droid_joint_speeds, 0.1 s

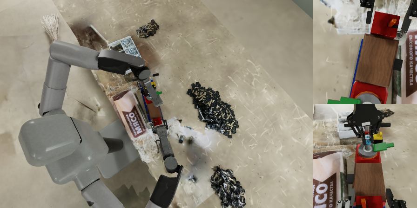R joints 78 79 -82 -111 72 16 39, 419 -110 167, 30 86 -41, 94 -33 -2, 51. L joints -127 20 124 -80 -59 36 -67, 471 46 164, 4 -18 -98, -99 8 -6, 14. Camera 336 -203 1046, 15 20 -97, 83 -56 1

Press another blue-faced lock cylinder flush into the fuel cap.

[0.00, 0.00, 0.00, 0.00, 0.00, 0.00, 0.00, 0.26, 0.14, 0.25, -0.04, 0.06, -0.11, -0.26, -0.04, 1.00]
